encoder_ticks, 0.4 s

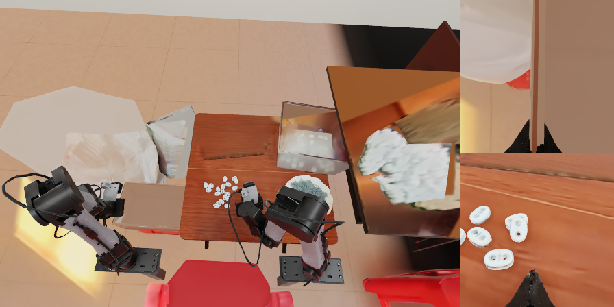R joints 58 113 18 63 35 19, 269 -74 12, 87 27 -42, 31 -95 2, 0. L joints 43 106 21 11 21 38, 217 424 -79, 43 -10 -90, 1 -99 11, 3. Camera -119 -21 953, 51 1 -86, 5 -100 2
2703,3333,2258,2763,2449,2267,0,2532,3249,2289,2168,2282,2475,3

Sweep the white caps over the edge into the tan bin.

2707,3385,2256,2830,2466,2272,0,2506,3198,2266,2169,2315,2432,0
